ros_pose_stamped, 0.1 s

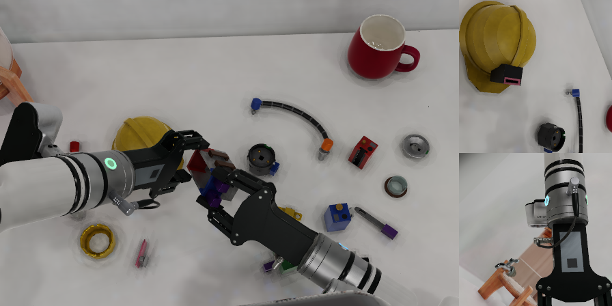R 329 10 182, 65 75 10, 51 -52 68, 36. L 381 40 167, 38 -57 -72, 50 -53 69, 48. Camera 98 21 775, 43 -5 -90, -12 -99 0
right_pose: {position: {x: 0.3295, y: 0.0100, z: 0.1824}, orientation: {x: -0.464, y: -0.486, z: -0.740, w: 0.038}}
right_gripper: {position: 0.0360}
left_pose: {position: {x: 0.3805, y: 0.0398, z: 0.1674}, orientation: {x: 0.869, y: 0.325, z: 0.085, w: 0.362}}
left_gripper: {position: 0.0480}

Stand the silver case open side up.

right_pose: {position: {x: 0.3296, y: 0.0098, z: 0.1823}, orientation: {x: -0.463, y: -0.487, z: -0.740, w: 0.038}}
right_gripper: {position: 0.0238}
left_pose: {position: {x: 0.3850, y: 0.0373, z: 0.1612}, orientation: {x: 0.869, y: 0.326, z: 0.086, w: 0.361}}
